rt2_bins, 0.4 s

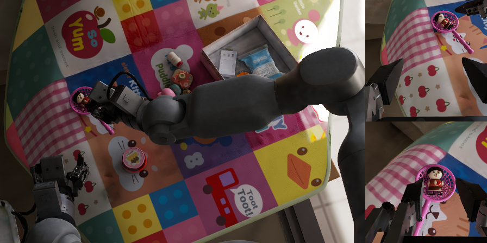R 601 123 116, 61 46 -65, 63 -78 4, 40. L 465 228 170, 72 -15 -68, -22 -98 -2, 73. Camera 131 66 1280, 27 -11 -96, -38 -93 0

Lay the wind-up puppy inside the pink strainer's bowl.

1 128 128 128 128 128 128 148 128 128 128 128 128 128 64
